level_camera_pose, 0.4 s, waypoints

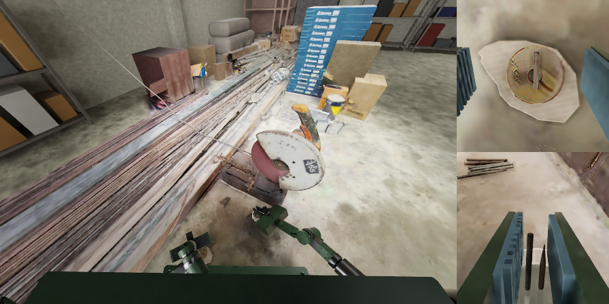R 131 845 399, -53 52 67, 78 -1 62, 14. L -187 813 218, -14 94 30, 90 0 43, 59. Base. Camera 939, -2 70 72, 100 3 0
R533711350447552567578499562014 L453703305486594530590500543059 B500500500

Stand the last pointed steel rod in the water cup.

R530708348454569556567485573023 L453703305486594530590500543060 B500500499
